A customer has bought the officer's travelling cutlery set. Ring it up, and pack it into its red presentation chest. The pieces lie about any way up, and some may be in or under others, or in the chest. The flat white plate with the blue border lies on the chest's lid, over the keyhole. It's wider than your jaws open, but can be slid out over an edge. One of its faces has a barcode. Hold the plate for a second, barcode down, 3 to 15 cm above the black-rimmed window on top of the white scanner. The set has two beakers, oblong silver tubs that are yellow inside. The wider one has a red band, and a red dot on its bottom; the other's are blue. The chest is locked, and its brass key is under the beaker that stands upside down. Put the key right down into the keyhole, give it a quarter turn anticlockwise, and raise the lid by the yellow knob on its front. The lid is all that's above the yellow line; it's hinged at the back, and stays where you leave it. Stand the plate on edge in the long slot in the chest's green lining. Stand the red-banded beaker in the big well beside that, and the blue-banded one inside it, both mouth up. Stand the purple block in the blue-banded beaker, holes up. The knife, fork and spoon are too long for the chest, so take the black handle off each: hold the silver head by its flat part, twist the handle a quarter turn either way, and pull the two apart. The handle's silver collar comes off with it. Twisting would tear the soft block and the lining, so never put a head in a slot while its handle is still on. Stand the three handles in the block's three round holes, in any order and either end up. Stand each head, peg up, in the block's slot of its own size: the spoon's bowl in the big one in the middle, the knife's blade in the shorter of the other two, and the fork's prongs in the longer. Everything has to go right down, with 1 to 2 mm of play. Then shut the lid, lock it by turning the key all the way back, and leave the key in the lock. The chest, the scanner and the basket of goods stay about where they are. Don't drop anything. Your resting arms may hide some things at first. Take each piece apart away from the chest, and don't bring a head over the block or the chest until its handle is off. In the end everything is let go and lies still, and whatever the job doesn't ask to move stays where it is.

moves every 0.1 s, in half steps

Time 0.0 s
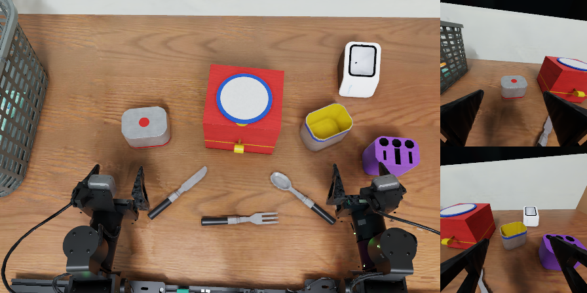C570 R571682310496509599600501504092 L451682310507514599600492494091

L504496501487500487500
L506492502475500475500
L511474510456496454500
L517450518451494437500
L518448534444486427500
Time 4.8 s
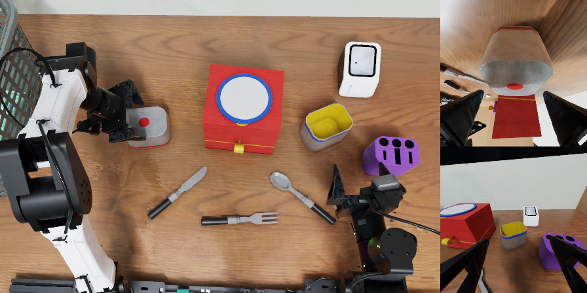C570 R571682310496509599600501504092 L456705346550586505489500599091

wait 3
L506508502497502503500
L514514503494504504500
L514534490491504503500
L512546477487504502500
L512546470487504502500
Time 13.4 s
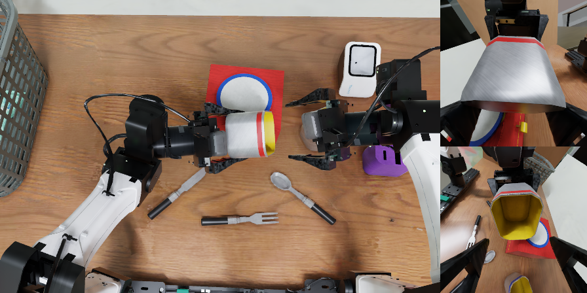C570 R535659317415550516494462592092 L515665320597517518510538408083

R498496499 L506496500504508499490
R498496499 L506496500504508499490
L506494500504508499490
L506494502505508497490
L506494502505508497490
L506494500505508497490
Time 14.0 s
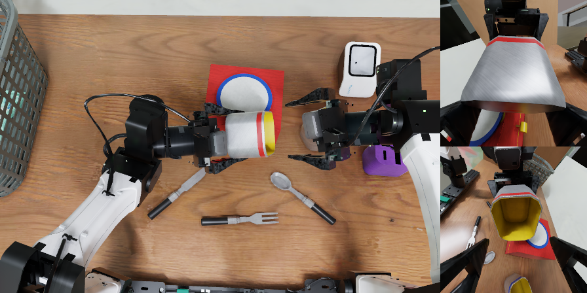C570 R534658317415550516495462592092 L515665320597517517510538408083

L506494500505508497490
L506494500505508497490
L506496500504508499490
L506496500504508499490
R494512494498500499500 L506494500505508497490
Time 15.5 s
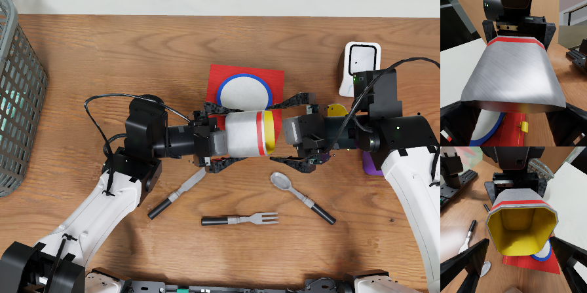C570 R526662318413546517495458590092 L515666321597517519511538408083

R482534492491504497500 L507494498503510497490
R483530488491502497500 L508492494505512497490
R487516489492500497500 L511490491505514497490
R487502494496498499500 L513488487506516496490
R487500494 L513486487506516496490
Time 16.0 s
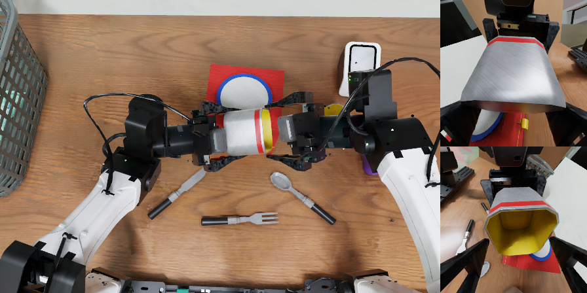C570 R525663319414548519496458591092 L514667322596519521513537408083

R488500492 L513486487506516496490
R488500492 L513484487508516494490
R488500492 L513486487508516494490
R488500492 L513486487506516496490
R488502492 L513488487506516496490
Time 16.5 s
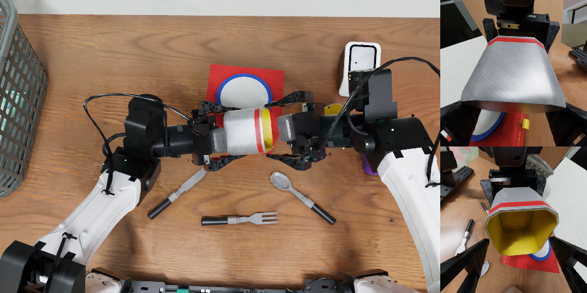C570 R525663319414548519496458591092 L514666322596518521513538408083

R488502492 L513488485506516496490
R489502490 L513488485506516496490
R491502491 L513488485506516496490
R497502491499500504500 L513488485506516496490
R503500491502504507500 L513488485506516496490
R502502488500504506500 L513488485506516496490
R508508484496506505500 L512490489505514497490
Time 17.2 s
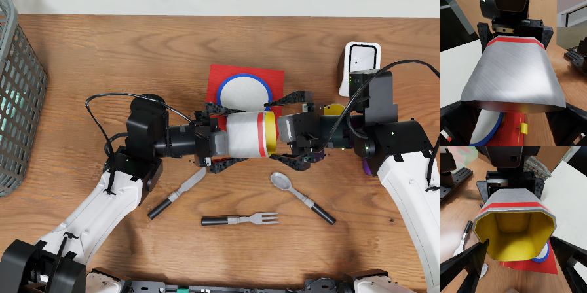C570 R525662319413546520498456590092 L516665320597516516508539408083

R511514487495508503500 L502496501503506499490
R511506493499508502500 L498500506
R511496499502506501500 L497504508
R511498499 L497502509
R511500499 L497504509
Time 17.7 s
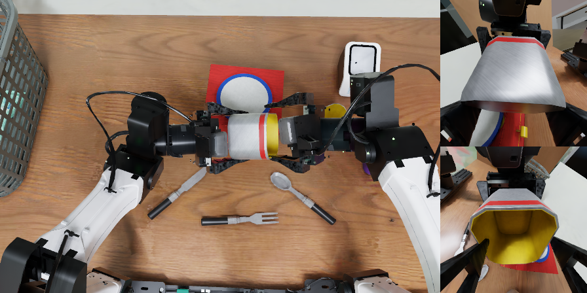C570 R525662318413545521499456590092 L516664319598515513506539408083

R511500499 L497504509
R511500499 L497504509
R511500499 L497504509
R507502498 L497504509
R506504500 L495504509
R506508502 L496504507
R506510502 L496502507
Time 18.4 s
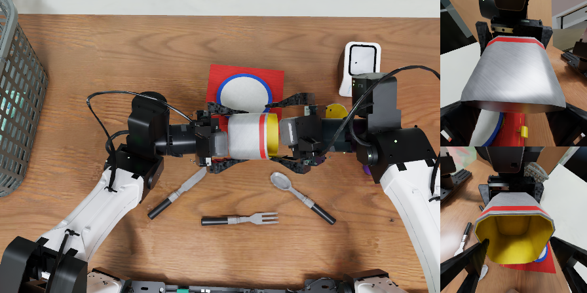C570 R525660318413544522499455589092 L516664319598515513506540408083

R506510502 L496502507
R506510502 L496502507
R506510502 L496502507
R506510502 L496502507
R506510502 L498502506
R504508501 L498502506
R502504501 L498502506
L499502504
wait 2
L499500504
L499500504
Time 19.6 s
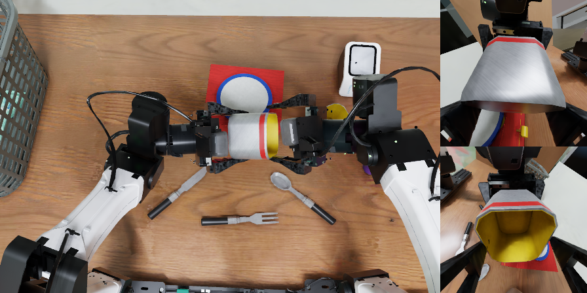C570 R525661318413545522500456590092 L516665319598516513506540408083

hold
hold
hold
R499500502500502500460
R499500502500502500460
R500500500500500500460
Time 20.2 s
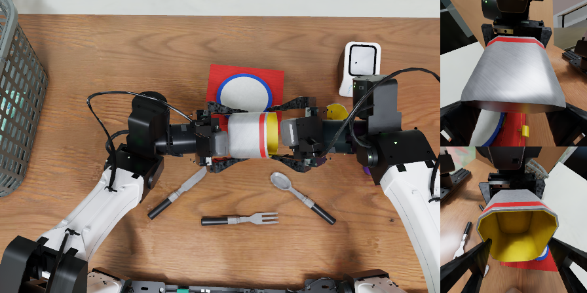C570 R525662318413544523500455589083 L516665320598516514506540409083

R499500502498500499460
R499500502498500499460
L500500500500500500514
L500500500500500500509
L500500500500500500507
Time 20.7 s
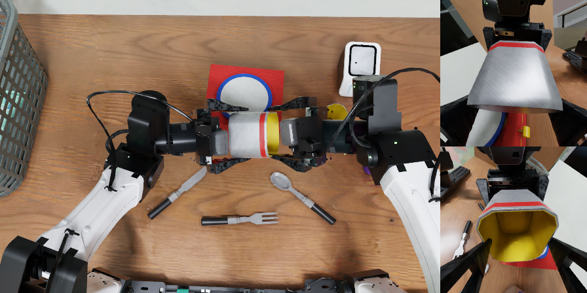C570 R526662318414546524501455589083 L516664320598515514506541409090

R498496499 L499504497
R496494499 L499508497
R496492499 L499508497
R496492499 L477504494
R496492499 L454502491
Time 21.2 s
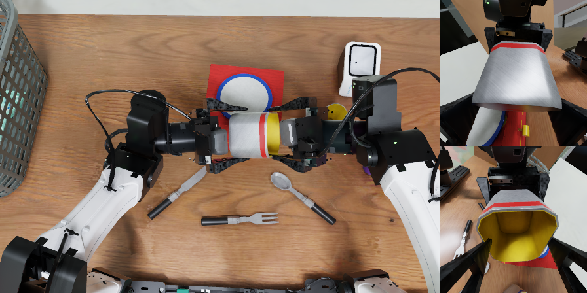C570 R526663318415546523501456590083 L515664320598516514507539408090

R496492499 L443496487
R496492499 L442490485
R515500480499500502490 L460494487
R536508461499504497490 L477500488
R573528446487518481490 L492504487
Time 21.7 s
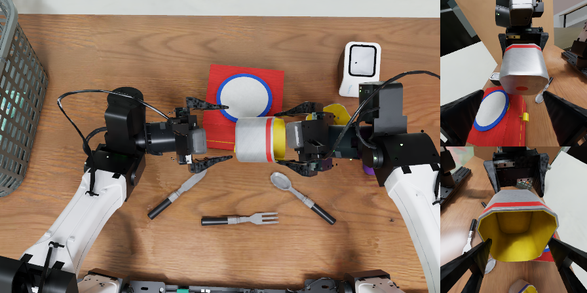C570 R530665315416549523504463593083 L507662320598516515508540409090

R599542438480530464490 L494508487
R620560451474542445490 L496508488
R633576462468550432490 L496508488
R644588466462554426490 L495508490
R652590467456558422490 L495508490
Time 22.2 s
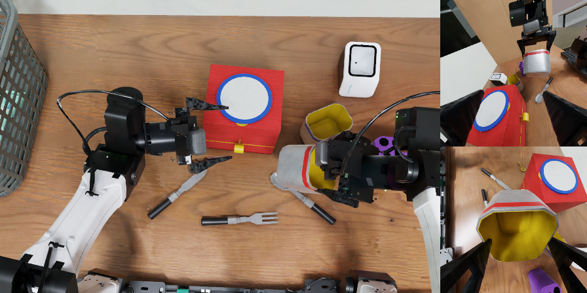C570 R554677304446580526524484596083 L507662320598516515507541409090

R656592462453558421490 L496508488
R659594458448560422490 L496508488
R661596455444556422490 L496508488
R663596449439550423490 L495508490
R643586451446538434490 L495508490
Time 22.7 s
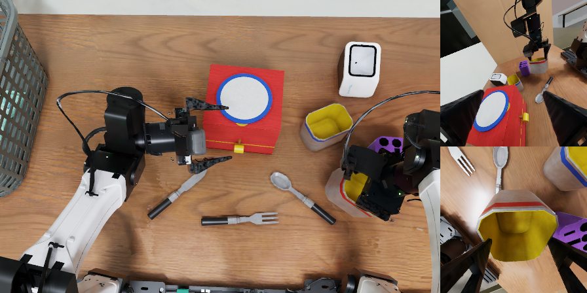C570 R581694297492600505552500585083 L507662320598516515507541409090

R626576458455530440490 L495508490
R590566471470518456490 L497510491
R561560476479510468490 L497510491
R537538479487504477490 L497510491
R525518481491502482490 L497510491
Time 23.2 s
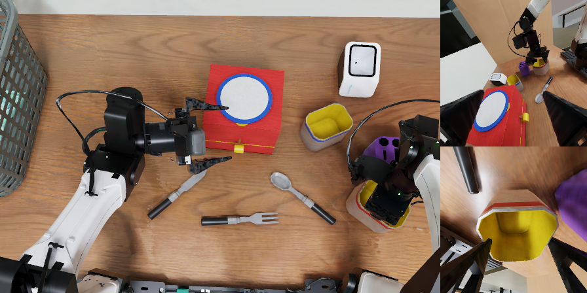C570 R592706294509599489561503579083 L507662320598515514507541409090

R522506486494502485490 L497510491
R518504489494500487490 L497510491
R518504489496500488490 L496510492
R518504489496500488490 L497510495
R518504489496500488490 L497506497
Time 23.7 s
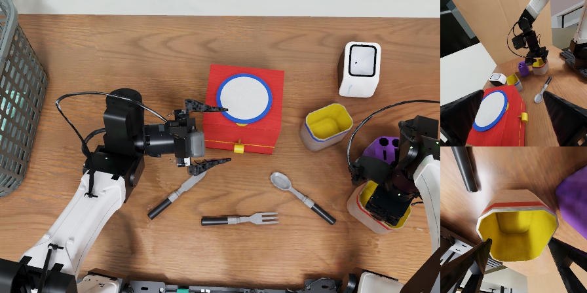C570 R593706294509599489561503579083 L507662319598515514506541409090

R518504489496500488490 L499506497
R516504489496500488490 L499506497
R516504489496500488490 L499506497
R516504489496500488490 L499506497
R516504489496500488490 L499506497
R518504491496500488490 L499506497
R515502492495498490490 L499504497
R510500495496498492490
R508500496498498493490
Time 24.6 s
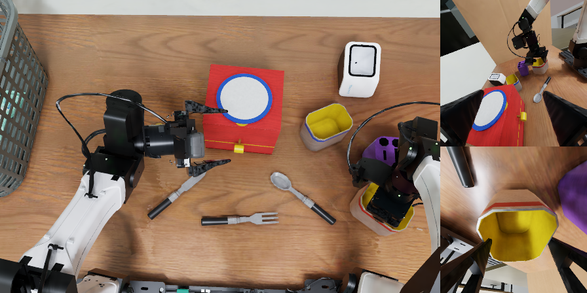C570 R594706293512598488561502579083 L506663318598516514506540409090

R507500498
R505500497
R505500497
R505500497
R505500497
R505500497
R505500497
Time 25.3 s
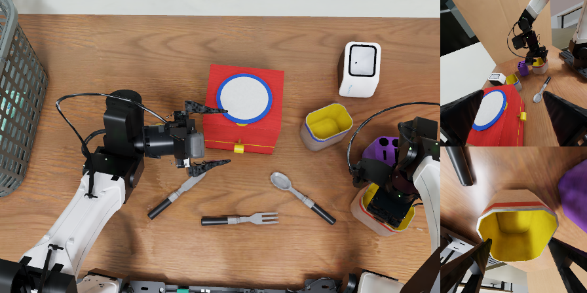C570 R595706292513598487561502579083 L506663318598516514506540409090

R505500497
hold
hold
hold
hold
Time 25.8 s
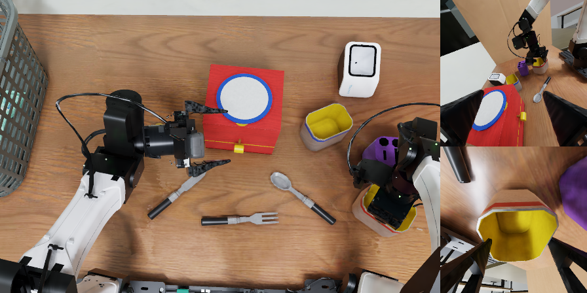C570 R595706292515598487561501579083 L506663318598516514506540409090

hold
R501504503505498497490
R501506504508496494490
R501506503506496496490
R499504502
R499506502
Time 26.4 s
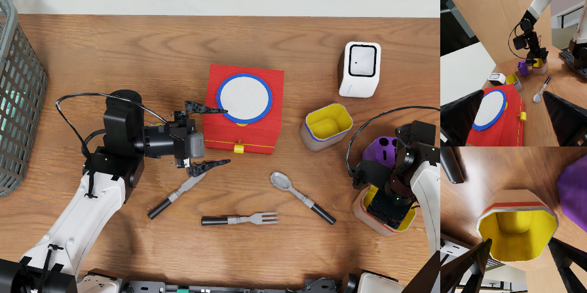C570 R596708293517598490561497579083 L506663318598516514506540409090

R497506501
R497510501
R497514501
R496512501
R496514499
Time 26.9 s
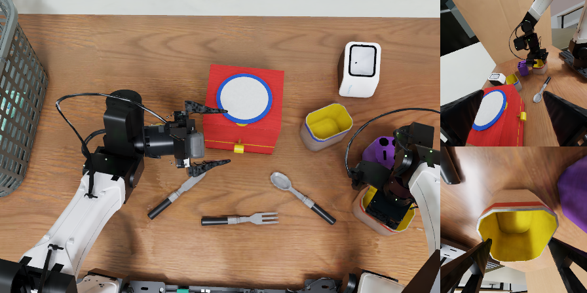C570 R596710293518598491561496579083 L506663318598516514506540409090

R496520499
R500500500500500500490
hold
R499498502
hold
R499500502500500500514
R499500502500500500508
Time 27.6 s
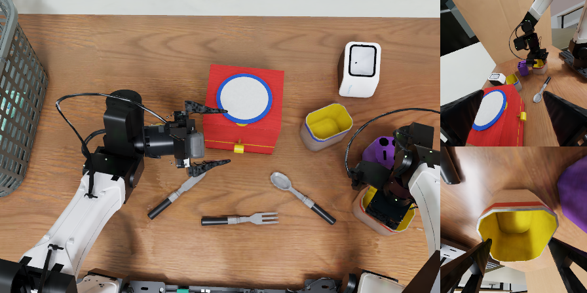C570 R596709293518598491561496579087 L506663318598516514506540409090

R499500502500500500507
hold
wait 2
R495474503
R492450504
R477424537504486501500
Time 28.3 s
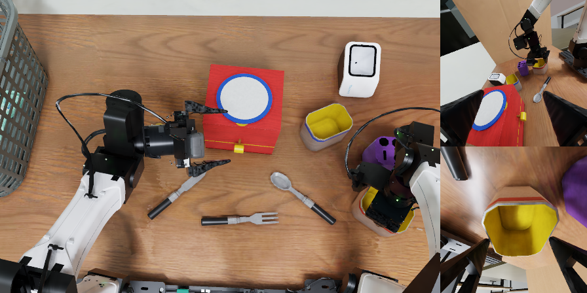C570 R595706292518598488560499580090 L506663318598516514506540409090

R466410571508472503500
R450432606506452506500
R438462621501438509500
R431484625494426511500
R427486623494420513500
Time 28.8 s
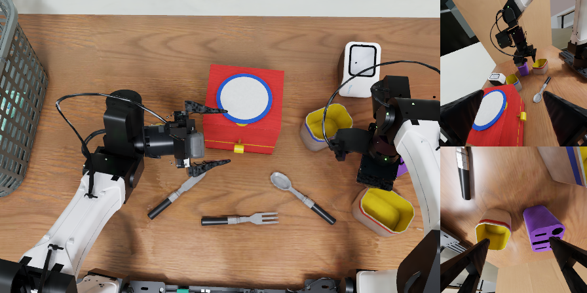C570 R585695314519598497529497596090 L506663318598516514506540409090

R427494623496416513500
R425506623496412513500
R429522611494414513500
R434532602494418513500
R447528583494432511500
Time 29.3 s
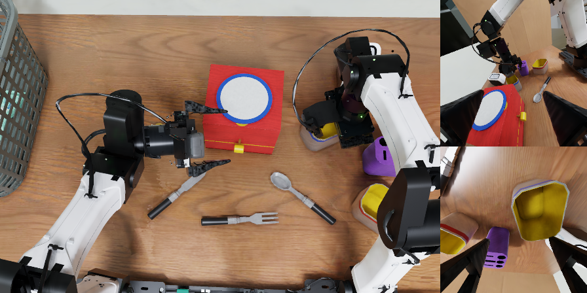C570 R573699337513599502480501598090 L506663318598516514506540409090

R456522570497444509500
R471512543500462506500
R482504523500476506500
R487500513501486504500
R489500513501492504500
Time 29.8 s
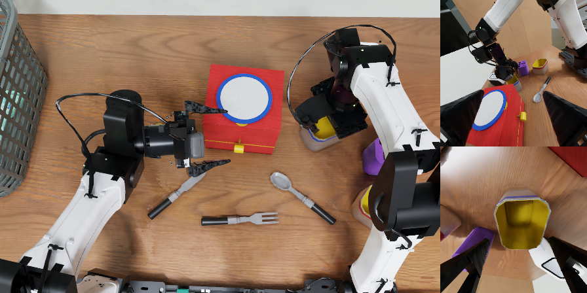C570 R570701342511599503463502593090 L506663318598516514506540409090

R490502511501494504500
R489502513501494504500
R490502511501494504500
R490502511501496504500
R490502511501496504500
R490502511501496504500
R490502511501496504500
R490502511501496504500
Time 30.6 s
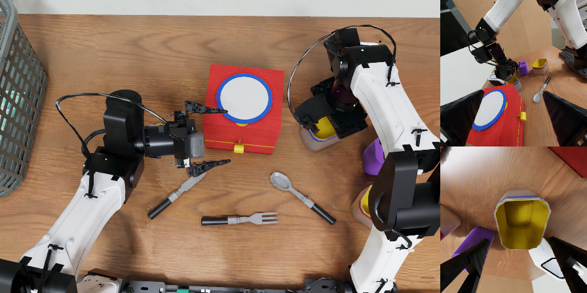C570 R570700342511599503462501592090 L506663318598516514506540409090

R490502511501496504500
R491502509
R492502506
R495502503
hold
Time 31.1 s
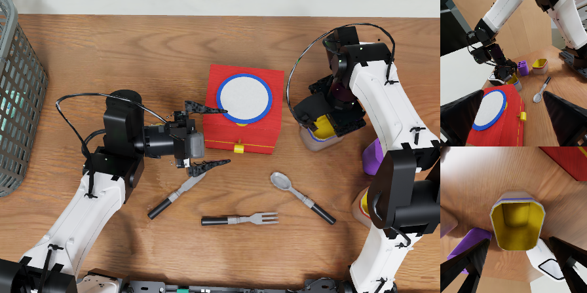C570 R569701343509600503461501592090 L506663318598516514506540409090

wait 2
R507522492495502503500
R514540484491504501500
R518550472489506503500
R516558465487504502500
R514554471487504500500
